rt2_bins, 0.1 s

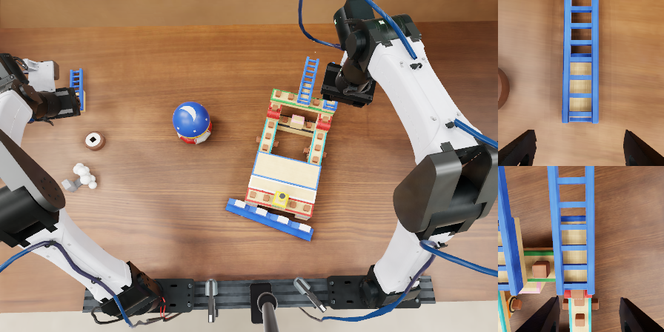R 418 -184 154, 15 -4 -99, -27 -96 0, 41. L 463 487 65, 49 7 -87, 14 -99 0, 55. Camera 61 29 780, 30 -1 -95, -2 -100 0

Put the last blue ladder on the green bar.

0 124 122 132 128 126 127 145 128 128 128 128 128 128 102
